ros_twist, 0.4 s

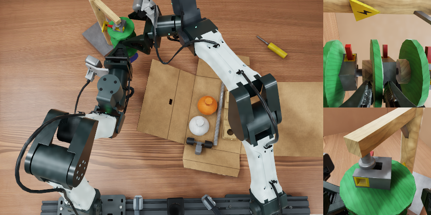R 490 123 208, 11 96 -26, 99 -13 -9, 94. L 456 152 171, 100 -7 -2, 2 0 100, 9. Camera 20 2 890, 32 4 -95, -1 -100 -5

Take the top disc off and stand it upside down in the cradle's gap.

right_twist: {linear: {x: 0.007, y: 0.024, z: -0.001}, angular: {x: -0.03, y: 0.02, z: -0.12}}
right_gripper: {position: 0.095}
left_twist: {linear: {x: 0.000, y: 0.000, z: 0.000}, angular: {x: 0.00, y: 0.00, z: 0.00}}
left_gripper: {position: 0.000}
